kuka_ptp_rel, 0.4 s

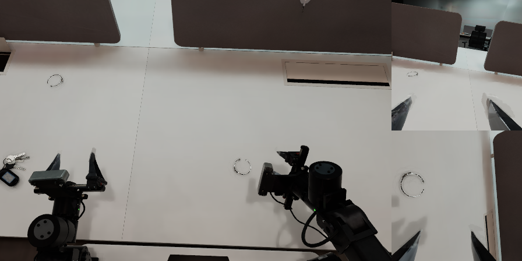R joints 19 47 31 -20 -4 -71, 271 -200 141, 71 33 -62, 68 -11 72, 54. L joints 1 1 4 1 -2 -7, 244 312 199, 100 5 3, 5 -99 14, 86. Camera -2 17 875, 44 0 -90, 3 -100 1

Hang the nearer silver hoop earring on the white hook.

R: PTP_REL {A1 4.94, A2 18.08, A3 14.18, A4 -11.72, A5 -0.69, A6 -31.23}
R: GRIP(36.6)
